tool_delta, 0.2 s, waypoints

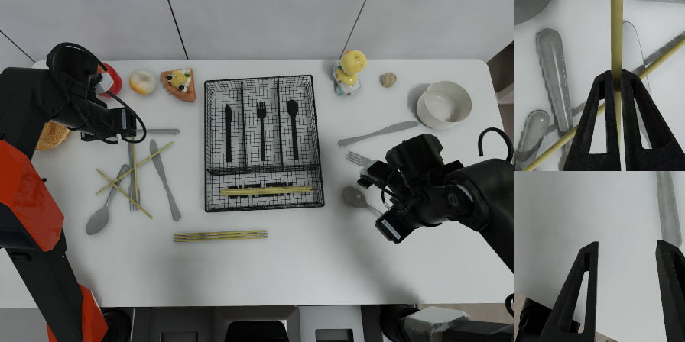R 265 601 78, 0 100 0, 77 0 64, 26. L -272 633 265, 24 96 14, 96 -25 8, 3. Camera 699, 1 96 27, 100 -1 0

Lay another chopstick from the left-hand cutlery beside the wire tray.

R500500500500500500501 L504502493500501500497
